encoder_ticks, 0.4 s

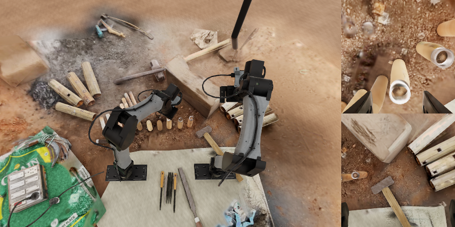R joints -14 76 98 -85 -5 -10, 268 -280 403, 45 -2 -89, -3 -100 0, 98. L joints -37 103 74 -46 0 -2, 307 3 171, 20 -14 -97, -57 -82 0, 48. Camera -158 -1 1064, 46 0 -89, -2 -100 0
1894,2918,3162,1080,1991,1929,98,1633,3225,2885,1521,2045,2030,48

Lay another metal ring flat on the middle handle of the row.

1894,2918,3162,1080,1991,1929,98,1697,3366,3074,1451,1982,1757,48
